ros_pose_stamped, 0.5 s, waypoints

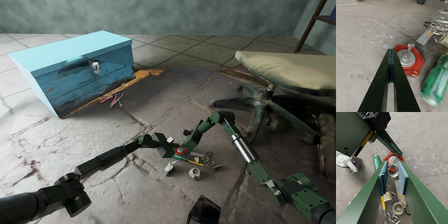R 696 -93 94, 20 40 -90, 89 -46 -1, 18. L 733 -50 24, 38 -72 -58, -88 -47 0, 0. Base. Camera 136 1 818, 75 0 -66, 0 -100 0
right_pose: {position: {x: 0.6959, y: -0.0934, z: 0.0942}, orientation: {x: -0.833, y: -0.503, z: -0.192, w: 0.123}}
right_gripper: {position: 0.0183}
left_pose: {position: {x: 0.7329, y: -0.0496, z: 0.0240}, orientation: {x: 0.763, y: -0.458, z: 0.392, w: 0.234}}
left_gripper: {position: 0.0000}
base: {forward: 0.0000, left: 0.0000, turn_left: 0.000}

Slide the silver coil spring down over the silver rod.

right_pose: {position: {x: 0.7119, y: -0.0660, z: 0.0969}, orientation: {x: -0.851, y: -0.471, z: -0.200, w: 0.115}}
right_gripper: {position: 0.0049}
left_pose: {position: {x: 0.7320, y: -0.0492, z: 0.0223}, orientation: {x: 0.766, y: -0.462, z: 0.383, w: 0.231}}
base: {forward: 0.0000, left: -0.0001, turn_left: 0.000}
